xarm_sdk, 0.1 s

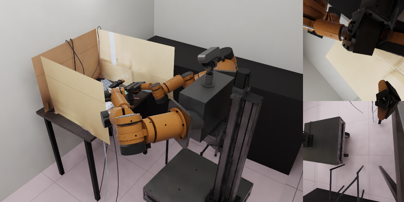R 712 -85 34, -26 21 -94, -71 63 33, 150, tips -94 -45 167, -184 -207 115, -161 -230 108, -37 -90 43, -19 -109 35. L 780 -75 158, 4 -94 33, 11 -33 -94, 151, tips -95 47 167, -184 208 114, -160 229 103, -37 91 41, -19 109 34. Base. Camera -536 1194 1267, 52 -64 -56, -78 -63 0
right.set_servo_cartesian([712.4, -85.1, 34.0, 160.7, -0.8, -131.2])
right.set_gripper_position(850)
right.move_thumb(-94.4, -45.4, 167.2)
right.move_index(-183.9, -206.5, 115.1)
right.move_middle(-160.7, -229.7, 107.7)
right.move_ring(-36.9, -90.2, 43.5)
right.move_little(-19.0, -109.0, 34.7)
left.set_servo_cartesian([780.4, -75.0, 158.5, -70.4, 5.1, -175.8])
left.set_gripper_position(850)
left.move_thumb(-95.2, 46.9, 166.7)
left.move_index(-183.8, 208.1, 114.2)
left.move_middle(-160.1, 229.2, 102.9)
left.move_ring(-37.4, 90.7, 41.4)
left.move_little(-18.5, 109.3, 34.4)
base.move(0.0, 0.0, 0.0)

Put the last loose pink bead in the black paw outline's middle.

right.set_servo_cartesian([712.3, -85.0, 34.0, 160.8, -0.8, -131.2])
right.move_thumb(-93.9, -45.6, 167.1)
right.move_index(-184.1, -206.7, 114.8)
right.move_middle(-161.0, -230.0, 107.4)
right.move_ring(-37.1, -90.4, 43.2)
right.move_little(-18.9, -109.0, 35.0)
left.set_servo_cartesian([780.4, -75.0, 158.5, -70.4, 5.2, -175.8])
left.move_thumb(-95.2, 46.2, 167.0)
left.move_index(-183.6, 207.9, 114.5)
left.move_middle(-160.2, 229.2, 102.6)
left.move_ring(-37.5, 90.8, 41.5)
left.move_little(-18.5, 109.4, 34.6)
base.move(-6.8, -6.8, 0.9)
